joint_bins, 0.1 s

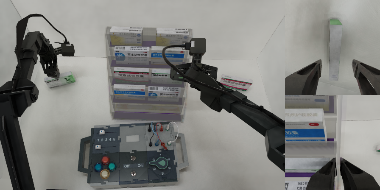R joints 23 10 20 -48 25 62, 486 -148 227, 70 -1 -71, -1 -100 1, 4. L joints 11 51 -39 0 76 82, 554 411 102, 1 1 -100, -95 -32 -1, 48. Camera 14 7 862, 49 2 -87, 3 -100 0

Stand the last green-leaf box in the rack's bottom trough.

128 128 128 128 128 128 0 128 130 128 128 126 127 164
